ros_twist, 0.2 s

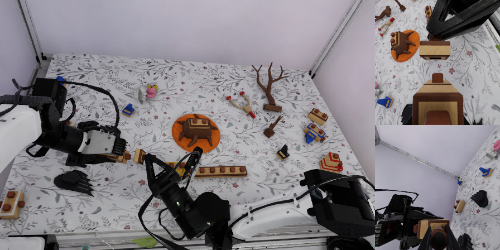R 203 180 161, 84 53 13, 31 -27 -91, 17. L 229 271 142, 12 -72 -69, -91 20 -36, 31. Camera -122 206 699, 62 -18 -77, -10 -98 15

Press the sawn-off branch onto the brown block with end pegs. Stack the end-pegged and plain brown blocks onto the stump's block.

right_twist: {linear: {x: 0.002, y: 0.004, z: -0.003}, angular: {x: 0.00, y: 0.00, z: 0.00}}
right_gripper: {position: 0.003}
left_twist: {linear: {x: 0.000, y: 0.000, z: 0.000}, angular: {x: 0.00, y: 0.00, z: 0.00}}
left_gripper: {position: 0.018}
